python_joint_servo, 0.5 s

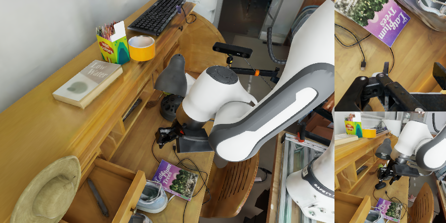R joints 31 1 -17 -152 9 174 55, 494 113 207, 32 10 -94, 72 62 31, 66. Camera 341 440 776, 30 -61 -74, -90 -44 0
arm.servo_j([0.543, 0.018, -0.300, -2.660, 0.163, 3.039, 0.958])
arm.gripper.move(0.066)

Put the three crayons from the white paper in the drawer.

arm.servo_j([0.471, -0.008, -0.367, -2.749, 0.137, 3.030, 0.854])
